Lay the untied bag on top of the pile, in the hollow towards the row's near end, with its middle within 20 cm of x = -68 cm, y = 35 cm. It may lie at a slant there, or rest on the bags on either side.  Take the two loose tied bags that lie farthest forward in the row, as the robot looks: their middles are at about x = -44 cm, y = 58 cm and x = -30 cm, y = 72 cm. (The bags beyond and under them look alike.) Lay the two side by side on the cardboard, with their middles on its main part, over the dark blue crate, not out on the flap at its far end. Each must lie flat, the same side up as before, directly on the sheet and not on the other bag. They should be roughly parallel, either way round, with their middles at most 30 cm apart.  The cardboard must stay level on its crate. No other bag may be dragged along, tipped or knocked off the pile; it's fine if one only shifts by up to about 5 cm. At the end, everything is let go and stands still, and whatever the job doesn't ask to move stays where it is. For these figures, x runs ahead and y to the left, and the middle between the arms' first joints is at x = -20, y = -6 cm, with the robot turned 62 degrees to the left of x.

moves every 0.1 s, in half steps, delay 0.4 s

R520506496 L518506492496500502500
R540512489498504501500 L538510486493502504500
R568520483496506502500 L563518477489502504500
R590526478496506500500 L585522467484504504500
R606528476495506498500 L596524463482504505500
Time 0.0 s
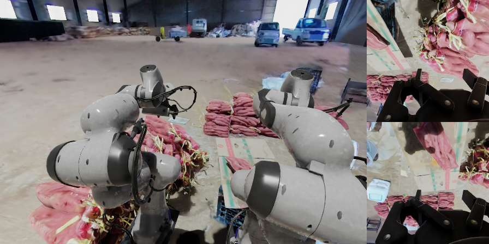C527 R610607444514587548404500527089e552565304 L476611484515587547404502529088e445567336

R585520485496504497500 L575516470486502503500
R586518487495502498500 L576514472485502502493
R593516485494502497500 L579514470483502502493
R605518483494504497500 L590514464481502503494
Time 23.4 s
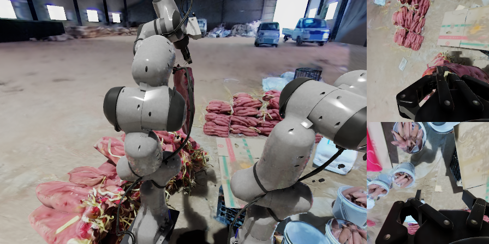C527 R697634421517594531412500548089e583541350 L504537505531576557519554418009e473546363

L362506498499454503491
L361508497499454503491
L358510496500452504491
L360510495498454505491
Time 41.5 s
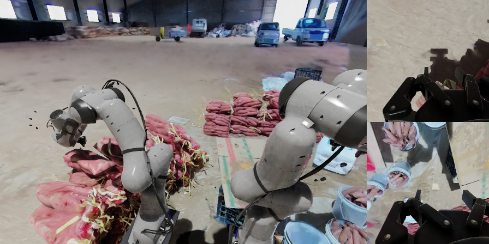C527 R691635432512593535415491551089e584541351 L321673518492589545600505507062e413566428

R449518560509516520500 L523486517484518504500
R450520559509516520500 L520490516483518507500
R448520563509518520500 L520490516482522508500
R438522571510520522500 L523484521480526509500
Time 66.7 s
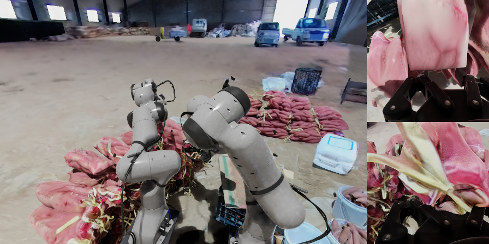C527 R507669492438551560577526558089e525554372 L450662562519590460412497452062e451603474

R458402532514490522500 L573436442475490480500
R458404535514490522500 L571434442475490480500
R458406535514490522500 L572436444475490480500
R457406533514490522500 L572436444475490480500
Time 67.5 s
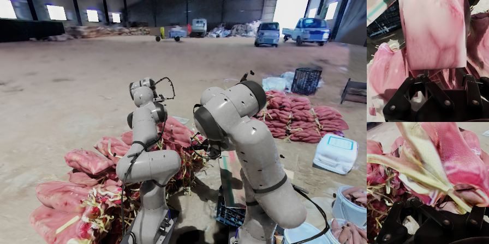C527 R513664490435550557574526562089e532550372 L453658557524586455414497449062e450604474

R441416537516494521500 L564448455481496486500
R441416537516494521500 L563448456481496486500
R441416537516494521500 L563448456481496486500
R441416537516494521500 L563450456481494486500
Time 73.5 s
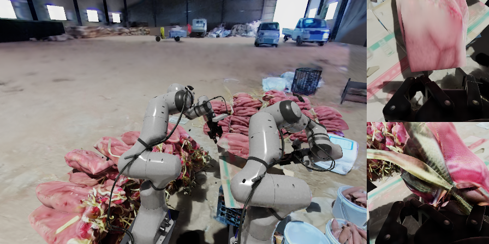C527 R642688481424551541558524578089e600587430 L568685530535585460428498431062e482582465

R488486545505490525500 L624526459491490487500
R487490546506490527500 L622530460491490489500
R481492549506490527500 L619528464493490488500e555546497
R473484551506492527500 L611516469493492488500
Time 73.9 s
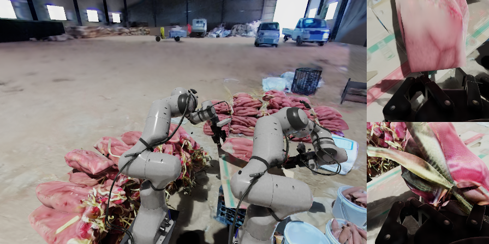C527 R653696481424552539556523579089e610596429 L577695528536584460429497429062e487588466

R469482551506492527500 L607512471493492488500
R462478551504492528500 L601506472494492485500
R456470552504494528500 L596496475494492485500
R450468550502494529500 L591492475494492485500
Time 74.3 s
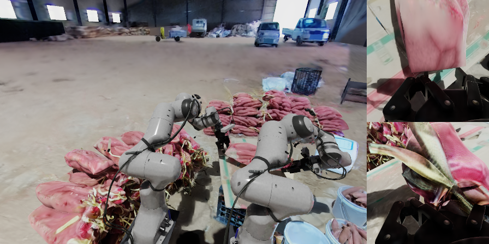C527 R659703480423552538555522581089e616603427 L582704526537584460430496428062e491594467

R447466550502496529500 L589488476495492487500
R445462549502496529500 L588486477495492487500
R444460547502496529500 L588482477495492487500
R444458547502496529500 L585480476495492487500
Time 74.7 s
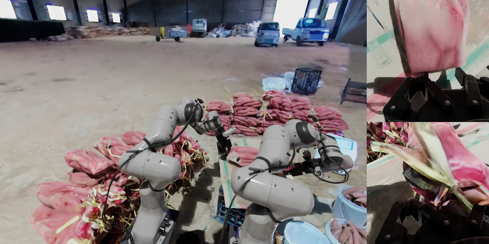C527 R663708481423552537554521582089e620610426 L585711525537584460431496428062e494600468

R441458546502496529500 L585478476495494487500
R441458546502498529500 L585478476495494487500
R441458546502498529500e507508496 L583478477495494487500
R438456545500498530500e504504498 L583472477495494487500
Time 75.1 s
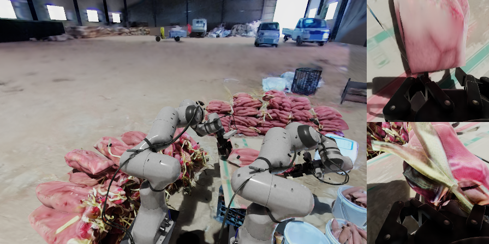C527 R664711481423552536553521582089e622613425 L587714525537584460431496428062e495603468

R437452546500498530500 L580468476495494487500
R437450544499496528500 L580462474495494487500
R436450545498496526500 L578460475495494487500
R435450543498496526500 L577460474495494487500
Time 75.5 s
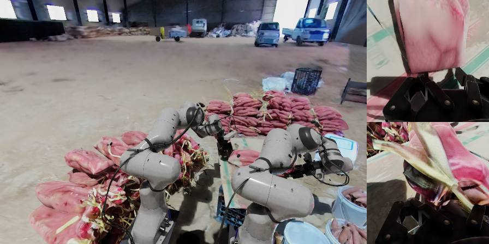C527 R665712481422551537553521582089e623615424 L587717525537584460431496427062e496604468

R435450543497496524500 L577460474495494487500
R435450540498496526500 L576460472495494487500
R435450540498496526500 L576460472495494487500
R444454535499498523500 L564466476496494489500
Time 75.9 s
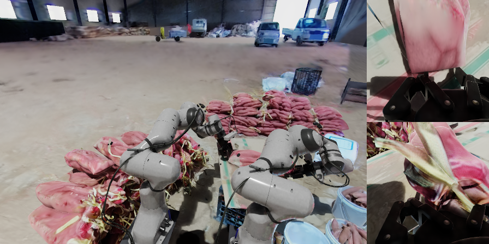C527 R665712482422550538553521582089e624615423 L588717525537584461432496427062e496605468

R455456530500498521500 L551474481495496491500
R470462521502498517500 L530484488496498493500
R487468514505500513500 L510494497498498496500
R505474504505496509500 L494496506
R519482494506494503500 L479500512499500498500
R526490486504486500500 L472496515
R535496476503482494500 L467494518
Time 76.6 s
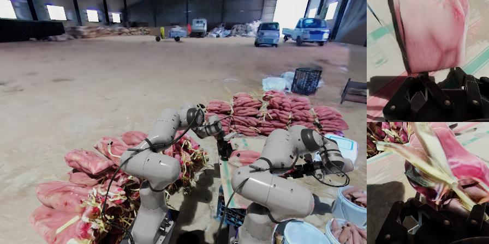C527 R666712481422550538553520582089e625616422 L587718525537584460432496427062e496606469

R547500465501478490500 L464490522
R548502460499474489500 L464486522
R555500454498478492500 L461466524
R558506443493480495500 L456444524
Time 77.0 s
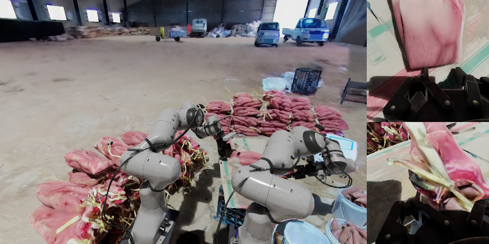C527 R670713480423552537552517584088e628618420 L585718526537584460431496428062e495606469

R535516448491484500500 L462446519
R503490452490488503500 L453428519
R473460460488490507500 L444416515
R457426467488490507500e472416532 L433402514
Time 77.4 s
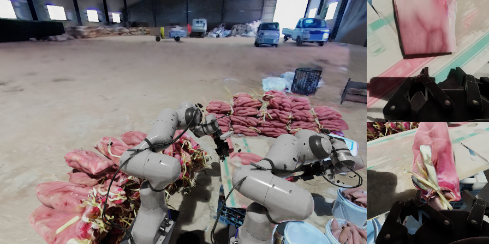C527 R682711476426558533548511587088e633621415 L580716529537584460431496428062e493604470

R450398468489492506500e460388540 L423392513
R447384470493496508500 L421392509
R442382473496500509500 L425396505
R444422476497500511500 L447430495
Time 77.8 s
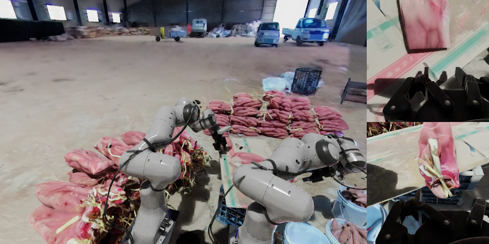C527 R686707469426560530545511589088e636620411 L575705534537584460431497428062e490599469

R446460482497500511500 L468460488
R452490483497500511500 L484486484
R457506485496500509500 L492498482
R460510486496498509500 L494500485
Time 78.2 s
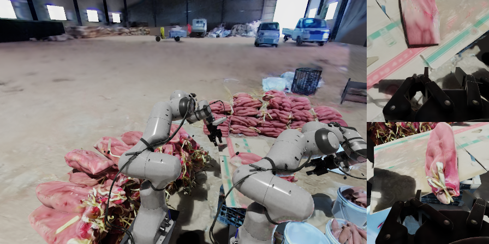C527 R685690467426561528543512589088e633609413 L565690538536584461431496428062e485591468

R464506488495498507500 L496498489
R470502491495498507500 L494496494
R481498495 L493496499
R491496496 L493496504
